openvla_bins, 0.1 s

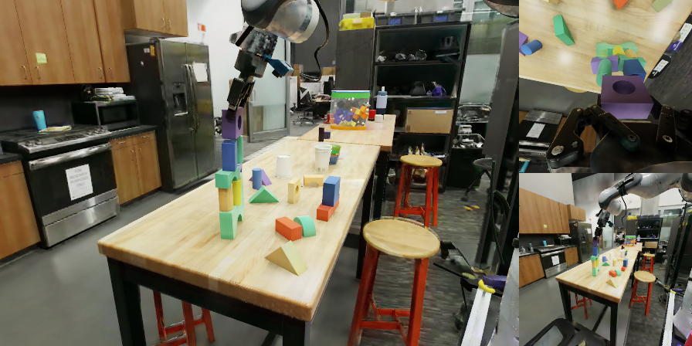R -68 -150 821, -34 88 35, -19 30 -94, 76. Camera 424, -1 -95 -30

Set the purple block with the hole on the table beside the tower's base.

137 128 123 128 128 128 105
